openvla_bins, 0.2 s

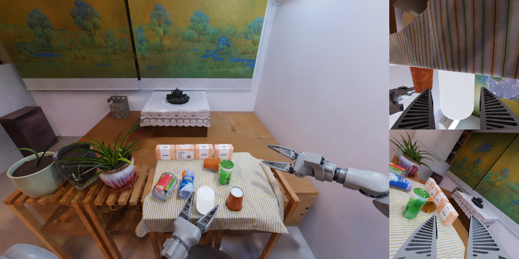R 345 118 739, -72 -19 66, 48 -83 28, 74. L 42 298 657, 52 -49 70, -85 -27 44, 104. Base. Camera 646, 1 -86 -51

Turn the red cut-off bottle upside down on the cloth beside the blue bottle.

128 128 128 128 128 128 159 121 128 114 128 129 127 225 128 128 128
